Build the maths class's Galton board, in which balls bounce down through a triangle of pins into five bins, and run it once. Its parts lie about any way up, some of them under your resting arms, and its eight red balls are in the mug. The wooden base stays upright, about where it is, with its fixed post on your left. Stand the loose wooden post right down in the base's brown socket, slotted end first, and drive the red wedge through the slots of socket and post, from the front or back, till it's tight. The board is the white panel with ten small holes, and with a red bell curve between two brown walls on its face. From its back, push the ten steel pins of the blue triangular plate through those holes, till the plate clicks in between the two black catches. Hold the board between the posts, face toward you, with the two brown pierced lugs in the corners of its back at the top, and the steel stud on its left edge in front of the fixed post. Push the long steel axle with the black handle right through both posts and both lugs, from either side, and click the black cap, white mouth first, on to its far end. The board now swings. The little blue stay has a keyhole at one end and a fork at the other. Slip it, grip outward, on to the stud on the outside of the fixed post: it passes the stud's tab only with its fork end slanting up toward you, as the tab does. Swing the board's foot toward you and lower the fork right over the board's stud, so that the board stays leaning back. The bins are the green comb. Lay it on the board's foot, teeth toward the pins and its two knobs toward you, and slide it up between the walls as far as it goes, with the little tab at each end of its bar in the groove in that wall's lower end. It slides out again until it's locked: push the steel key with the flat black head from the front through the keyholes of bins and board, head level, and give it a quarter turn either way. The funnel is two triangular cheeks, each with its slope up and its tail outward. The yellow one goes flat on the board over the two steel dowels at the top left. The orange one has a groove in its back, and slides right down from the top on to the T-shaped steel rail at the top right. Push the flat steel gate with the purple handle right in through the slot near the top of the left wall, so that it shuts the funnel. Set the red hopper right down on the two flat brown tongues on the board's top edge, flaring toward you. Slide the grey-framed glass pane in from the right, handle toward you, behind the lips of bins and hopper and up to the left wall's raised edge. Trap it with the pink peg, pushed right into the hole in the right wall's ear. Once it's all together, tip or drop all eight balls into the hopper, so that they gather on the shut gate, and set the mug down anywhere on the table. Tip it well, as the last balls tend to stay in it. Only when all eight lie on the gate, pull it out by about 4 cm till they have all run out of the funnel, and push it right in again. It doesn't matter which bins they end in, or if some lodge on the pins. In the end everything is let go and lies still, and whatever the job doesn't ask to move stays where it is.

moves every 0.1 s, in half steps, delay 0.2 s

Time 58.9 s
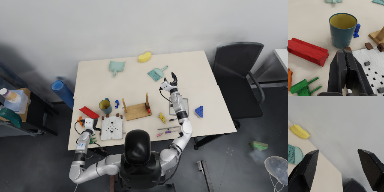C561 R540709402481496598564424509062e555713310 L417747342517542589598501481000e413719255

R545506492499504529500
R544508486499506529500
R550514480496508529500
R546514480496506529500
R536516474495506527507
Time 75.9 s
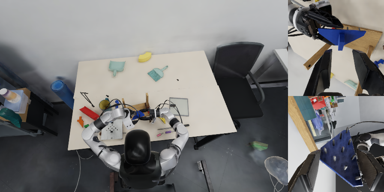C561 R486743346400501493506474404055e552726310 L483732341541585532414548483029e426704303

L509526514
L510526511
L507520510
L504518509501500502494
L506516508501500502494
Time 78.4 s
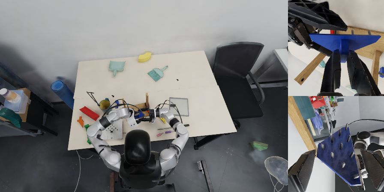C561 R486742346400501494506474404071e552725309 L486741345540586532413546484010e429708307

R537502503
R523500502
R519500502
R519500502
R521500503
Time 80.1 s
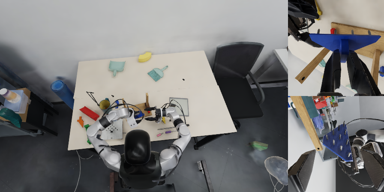C561 R497742347400501494506475403071e555724308 L485740345540585533413547485010e427707304

R528498502529496482500 L429518481518514516491
R527498501530494484500 L431526480515512517491
R527498501528494484500 L431532480513510518491
R529498501529498482500 L432538477510506522491
R529498501529498482500e509470500 L433544476508504525491
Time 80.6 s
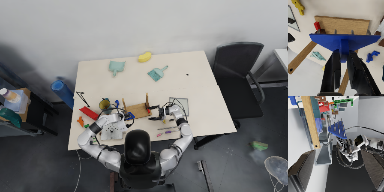C561 R504742347401512493506493400071e557721307 L467743342533584543408539495010e418706293

R528498502530496484500e507470501 L436550477504502527491
R527500501526496485500 L433554476501500526491
R532502502526498485500 L431556475501498526491
R532498502527498483500 L429554476502498528491
R531500501527496483500 L430554478502498528491
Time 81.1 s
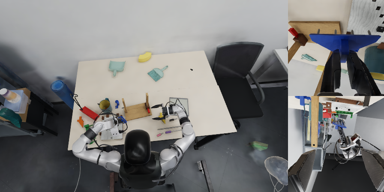C561 R510741348403524496508514401071e559717306 L452752337518586547403522496010e415704284

R533500500526496481500 L429554476502498528491
R533500500526494481500e504476498 L428554474501498526491
R539496499532494478500e505470497 L452536483501498517491
R548498495535494477500 L476520491500500509491
R557502490536492474500 L493512494
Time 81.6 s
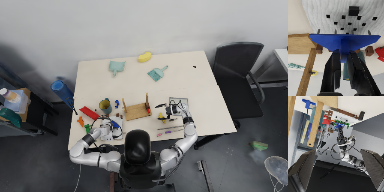C561 R517739347407537497516533407071e562713305 L438762333501587550400504495010e413702278

R557502489537490471500 L491512491
R557500484536488469500 L491512491
R559498481534488468500 L494512492
R560500478533486467500 L495508494
R562500477533486467500e507474486 L496506495
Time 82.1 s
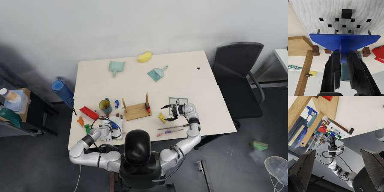C561 R529739344416554504530552420071e565708302 L438762333501587550400504495010e413702278

R559498479530486470500e506474488 L498504496
R554502479524488475500
R547508482517492479500
R529502491512496488500
R525502492510498489500
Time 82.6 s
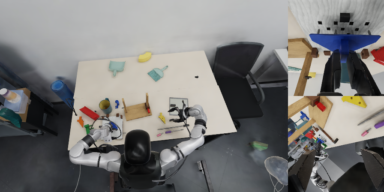C561 R541738340427568509549560437071e567704298 L438763332500587550400503495010e413702278

R525504492509498487500
R525504492509498487500
R522502494508496489500
R522502494508498489500e498488501
R520500495509498491500e498488501
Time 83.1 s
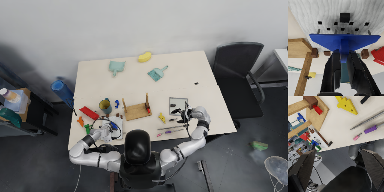C561 R545738338432573511556561443071e567703297 L437763332500587550400503495010e413702277

R521504492506498490500
R519508493501502493500
R511502499
R507504501
R506506499
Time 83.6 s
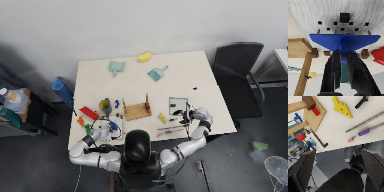C561 R548737337435575514559562448071e567701296 L437763332500587550400503495010e413702277

R506504499
R506506499
R504502500
hold
hold
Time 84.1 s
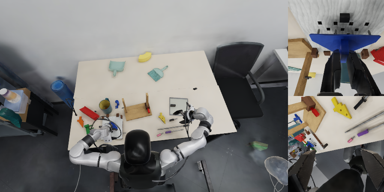C561 R548737337436575514560561447071e567701296 L437763332500587550400503495010e413702277

hold
hold
L500508500
L502514499
L502516499
L504512500
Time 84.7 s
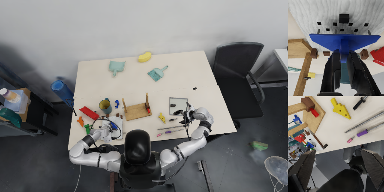C561 R548738337436576514560560447071e567701296 L437764332499587549400503494010e413702278

L505506502
L505502502
L504506500
L503510501
L504512503
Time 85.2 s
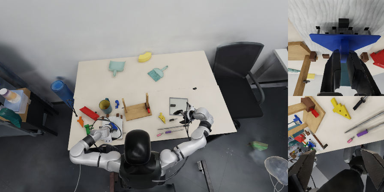C561 R548737337436576514560560447071e567701296 L437766332499587549400502494010e413703278

L505512502
L504512498
L503512496
L504512494
L504512494
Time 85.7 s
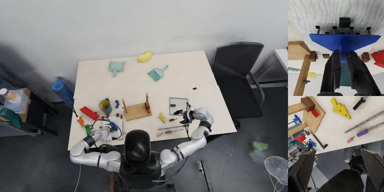C561 R548737337436576514560560447071e567701296 L437766333500586551400503495010e413704278

L504512494
L504512494
L504512494
L504512494
L504512494
L504512494
L504512494
L504512494
L504512494
L504512494
L504512494
L504512494
L504512494
L504504494
L504498494
L504492494495500498491
L504486494
L502480499
L503480501
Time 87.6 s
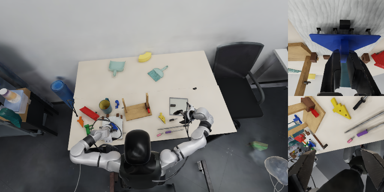C561 R548737337436576514560560447071e567701296 L437766332500587549400503495010e413703278

L504486500
L504492500
L503496501
L504496503
L504496503
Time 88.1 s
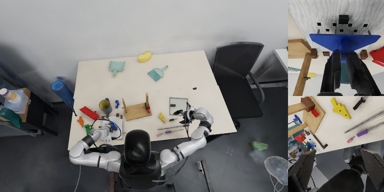C561 R548737337436576514560560447071e567701296 L437763332500587549400503494010e413702277

hold
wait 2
L500508500
L502514499
L500520500
L500516500
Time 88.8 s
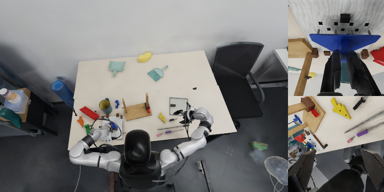C561 R548737337436576514560560447071e567701296 L438764332500587549400504494010e413702278

L498514501
L498514501
L497516499
L497516499
L497512499
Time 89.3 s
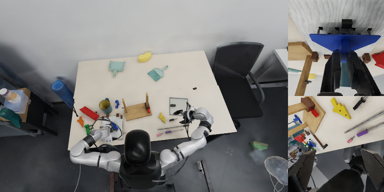C561 R548737337436576514560560447071e567701296 L438766332501587549400504495010e413704278

L498512496
L497512495
L499512494
L499512494
L499512494
L499512494
L499512494
L499512494
L499512494
L499512494
L499512494
L499512494
L499512494
L499512494
L499510494
L499512494
L499504494
L499498494
L499492494
L498484496
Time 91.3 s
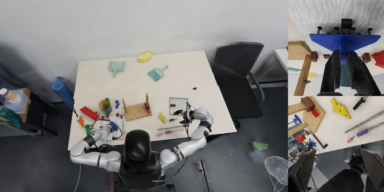C561 R548737337436576514560560447071e567701296 L438766332500587550400503495010e413704278

L497482499
L497482499
L499488498
L499494498
hold
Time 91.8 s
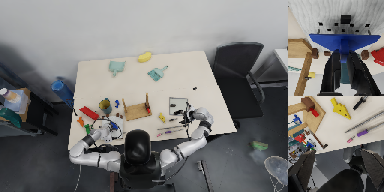C561 R548737337436576514560560447071e567701296 L438763332500587549400504495010e413702278

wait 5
L498508501
L500516500501502502491
L499520503
L501518502
L501512502
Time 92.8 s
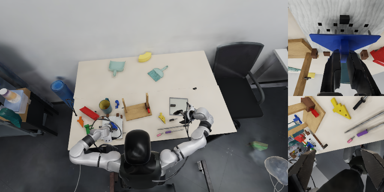C561 R548737337436576514560560447071e567701296 L437764332500587549400503495010e413703278

L500508500
L501508502
L501508502
L501508502
L501508502
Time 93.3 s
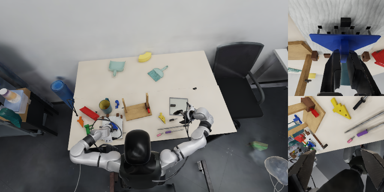C561 R548737337436576514560560447071e567701296 L438765332500587550400503496010e413704278

L502508499
L500508496
L499506494
L497506495
L494504496
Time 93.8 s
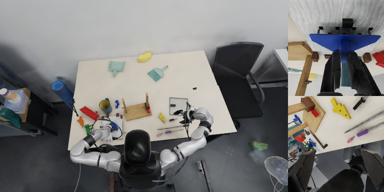C561 R548737337436576514560560447071e567701296 L438766332500587550400503495010e413704279

L492504497
L493504499
L493506499
L494506501
L493506503
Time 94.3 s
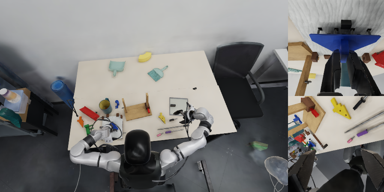C561 R548737337436576514560560447071e567701296 L438766332500587550400503495010e413704278

L497506504
L502506504
L504504503
L503504501
L504504500
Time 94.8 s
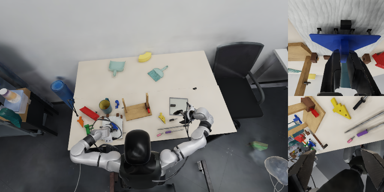C561 R548737337436576514560560447071e567701296 L438767333500587549400503495010e413704279

L504506498
L501508497
L499510498
L499508498
L499506498
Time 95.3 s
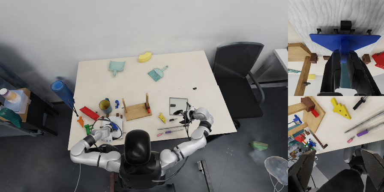C561 R548737337436576514560560447071e567701296 L438767333500587550400502495010e413704279

L499504498
L499504498
L499504498
hold
hold
hold
